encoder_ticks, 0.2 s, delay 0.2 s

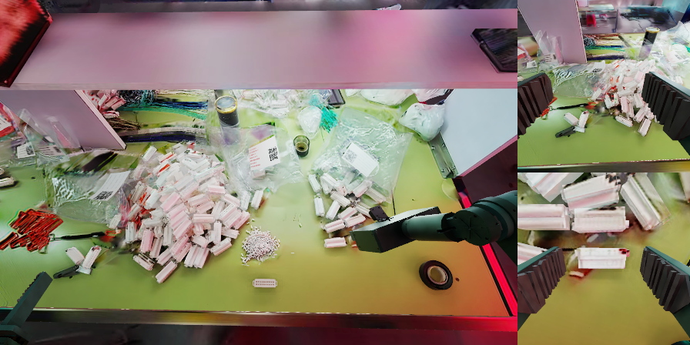R joints -68 91 87 -67 1 73 -1, 509 -182 39, 26 10 -96, 34 -94 0, 69. L joints 117 97 -90 -121 27 28 -23, 356 465 262, 92 -2 -38, -2 -100 -2, 80. Camera 324 83 658, 50 2 -87, 2 -100 -2
1277,3088,3035,1282,2061,2882,2039,69,3379,3150,1022,672,2350,2365,1792,80

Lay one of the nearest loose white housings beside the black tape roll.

1276,3090,3036,1291,2057,2869,2043,68,3379,3150,1022,672,2350,2365,1792,80
